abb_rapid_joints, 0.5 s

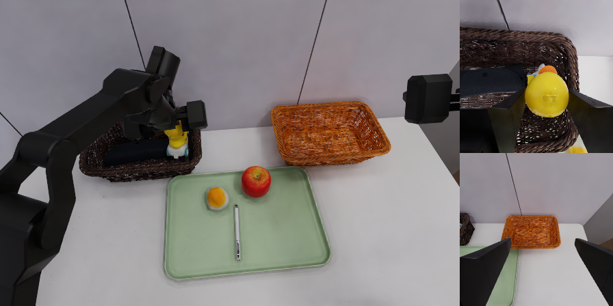R joints -1 70 73 -44 -1 0, 354 -332 365, 76 0 -64, -1 -100 0, 85. L joints -23 139 122 -48 -4 -23, 534 117 134, 42 -9 -90, 0 -99 10, 45. Camera 54 25 667, 59 -6 -80, -11 -99 0
T_ROB_R: MoveAbsJ [-0.8,69.8,73.4,-43.6,-0.6,-0.1], vmax, fine, tool0;
T_ROB_R: g_MoveTo 85.1;
T_ROB_L: MoveAbsJ [-22.8,138.9,122.4,-48.0,-4.4,-23.1], vmax, fine, tool0;
T_ROB_L: g_MoveTo 44.9;

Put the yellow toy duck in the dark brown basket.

T_ROB_L: MoveAbsJ [-23.1,140.1,119.2,-43.9,-4.8,-23.2], vmax, fine, tool0;
T_ROB_L: g_MoveTo 37.8;
